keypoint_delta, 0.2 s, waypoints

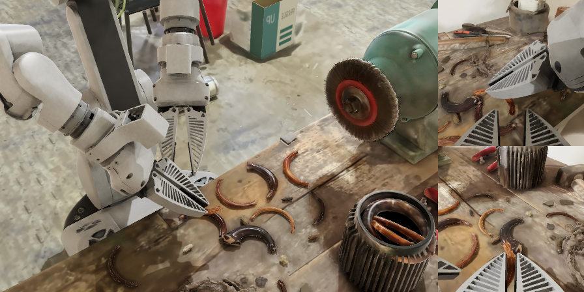R -35 694 587, 71 70 -8, -12 0 -99, 11. L -64 673 656, 3 63 -78, -100 0 -4, 32. Base. Camera 770, 0 69 73, 100 0 0

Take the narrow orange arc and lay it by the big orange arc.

R502493502500498495501498504 L500500500496500500504500500 B500500500
